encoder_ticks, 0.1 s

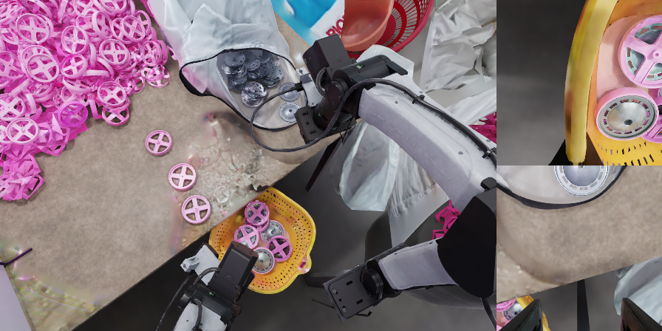R joints -2 93 72 -57 1 3, 335 -244 110, 21 -3 -98, -9 -100 1, 52. L joints -54 88 23 -10 0 -81, 138 40 -51, 15 -22 -96, 43 -87 26, 4. Camera 118 17 706, 32 -15 -94, -42 -91 0
2028,3107,2869,1402,2064,2082,52,1434,3048,2314,1934,2053,1132,4

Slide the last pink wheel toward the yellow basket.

2027,3090,2885,1391,2061,2082,51,1451,3027,2294,1936,2066,1157,0
